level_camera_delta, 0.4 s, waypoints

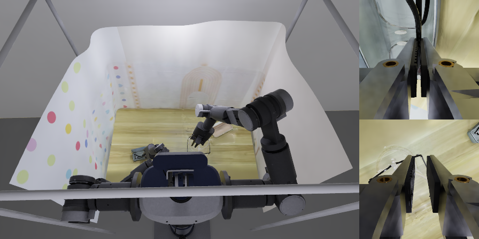R 73 1130 498, -25 97 -4, -88 -21 42, 12. L -252 1368 523, -40 89 20, 21 31 -93, 3. Camera 1419, -1 86 51, 100 1 0

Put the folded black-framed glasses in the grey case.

R500500500500500500499 L500503497500500500498
